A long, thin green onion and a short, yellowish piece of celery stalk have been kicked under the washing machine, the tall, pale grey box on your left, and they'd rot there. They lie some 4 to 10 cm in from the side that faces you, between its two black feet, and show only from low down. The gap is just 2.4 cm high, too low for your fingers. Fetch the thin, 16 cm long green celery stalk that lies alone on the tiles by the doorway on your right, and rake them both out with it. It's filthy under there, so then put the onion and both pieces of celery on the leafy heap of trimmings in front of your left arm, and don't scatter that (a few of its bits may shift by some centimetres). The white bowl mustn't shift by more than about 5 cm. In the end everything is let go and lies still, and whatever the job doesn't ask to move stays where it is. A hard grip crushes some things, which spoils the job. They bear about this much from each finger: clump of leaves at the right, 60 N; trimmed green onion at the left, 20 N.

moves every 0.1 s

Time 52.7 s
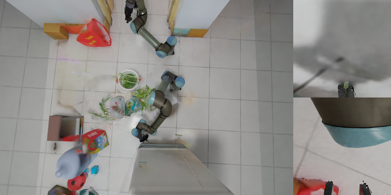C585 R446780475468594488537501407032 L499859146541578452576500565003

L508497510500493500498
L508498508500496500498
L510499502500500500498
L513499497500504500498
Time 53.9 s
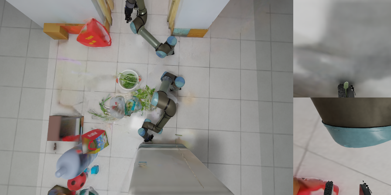C585 R446780475468594488537501407032 L513859144534578448584499555003

L516499495500503501498
L515499496500502501498
L516499498500496500498
L516500501500490500498
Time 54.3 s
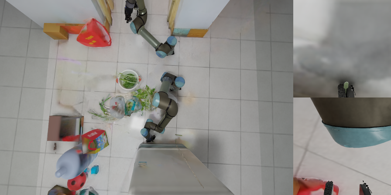C585 R446780475468594488537501407032 L517859143533579448585500553003

L514500507500484500498
L509500512501484500498
L505498514500486500498
L504498514500486500498
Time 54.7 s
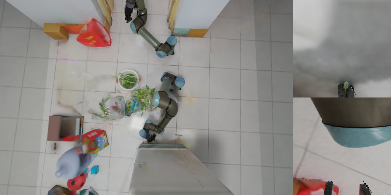C585 R446780475468594488537501407032 L522859147544579457571499570003

L505499515499486500498
L505499515500486500498
L504498515500486500498
L504498515500486500498
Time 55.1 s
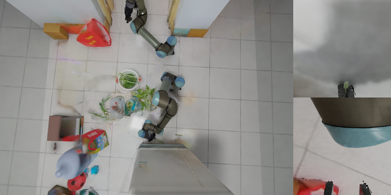C585 R446780475468594488537501407032 L524859153551579465557499582003

L504498515499486500498
L505498515499486500498
L505498515500486500498
L504498514500486500498
